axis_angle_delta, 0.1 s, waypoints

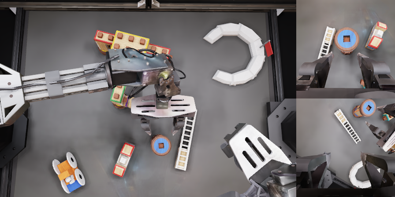R -46 -170 278, 5 14 -99, 77 63 13, 55. L 3 -36 121, -49 -3 -87, -4 100 -2, 53. Camera 3 0 712, 14 0 -99, 0 -100 0

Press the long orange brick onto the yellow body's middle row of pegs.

right position: 0.0 0.0 0.0; rotation: -0.99 -0.05 0.15 0.3; gripper: 5.6
left position: 0.0 0.2 -0.6; rotation: 0.88 0.47 0.00 0.9; gripper: 5.4
